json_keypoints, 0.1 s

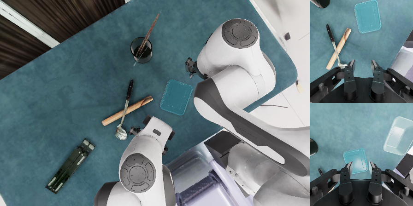R 403 -228 191, -7 8 -99, -90 -43 3, 40. L 325 26 192, 7 -9 -99, -91 -42 -2, 40. Camera 384 -35 900, 4 -2 -100, -54 -84 0
{"right": {"points": [411.1, -237.9, 309.9, 429.9, -215.4, 189.8, 375.7, -241.5, 191.4]}, "left": {"points": [317.6, 36.6, 311.5, 298.5, 12.9, 191.6, 352.4, 38.2, 192.8]}}

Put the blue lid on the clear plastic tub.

{"right": {"points": [429.2, -236.0, 281.0, 444.7, -208.5, 161.4, 392.6, -238.7, 162.8]}, "left": {"points": [316.7, 4.1, 282.3, 298.8, -24.1, 163.2, 350.7, 5.2, 163.4]}}
